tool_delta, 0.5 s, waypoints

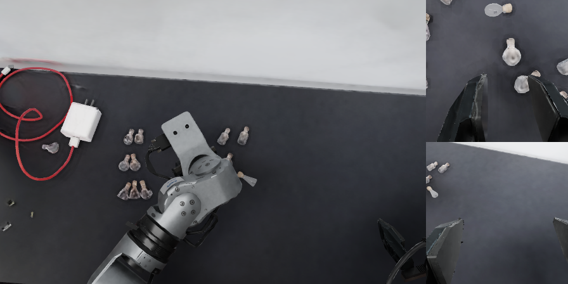R 274 608 69, -24 60 76, 96 6 26, 80. L -39 719 183, -23 88 41, 86 -1 50, 34. Camera 763, 0 96 29, 100 0 0

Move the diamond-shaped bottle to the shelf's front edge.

L510508513506502493501
